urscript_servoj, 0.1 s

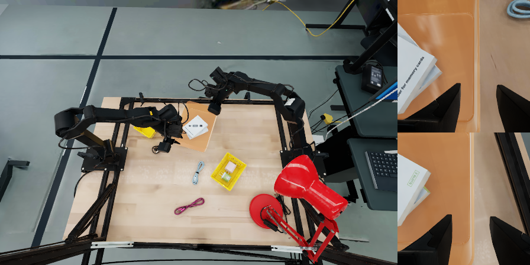R joints -39 126 103 -45 -12 -21, 300 -41 90, 8 41 -91, 96 -27 -4, 29. L joints 24 87 48 -24 18 36, 87 122 90, -11 -53 -84, -96 28 -5, 29. Camera -262 14 928, 42 1 -91, 2 -100 0
servoj([-0.6864, 2.2028, 1.8008, -0.7909, -0.2045, -0.3663]) # right
rq_move(162) # right
servoj([0.4246, 1.5147, 0.8388, -0.4106, 0.3211, 0.6301]) # left
rq_move(162) # left

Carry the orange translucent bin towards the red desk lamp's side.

servoj([-0.6847, 2.2137, 1.7949, -0.7734, -0.2049, -0.3649]) # right
rq_move(160) # right
servoj([0.4231, 1.5291, 0.8278, -0.3854, 0.3197, 0.6230]) # left
rq_move(160) # left
